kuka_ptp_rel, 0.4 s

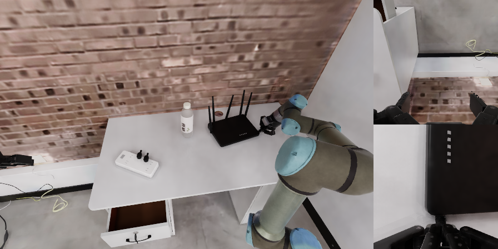R joints 57 -82 106 -124 -70 47, 594 -585 17, 33 21 -92, 91 18 37, 1. L joints 71 -126 111 -103 -82 -15, 376 529 241, 48 -2 -88, 2 100 -1, 88. Camera -117 -16 817, 72 -12 -69, -16 -99 0

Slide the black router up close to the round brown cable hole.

R: PTP_REL {A1 0.68, A2 -0.84, A3 0.95, A4 -0.58, A5 -0.44, A6 2.08}
R: GRIP(0.0)
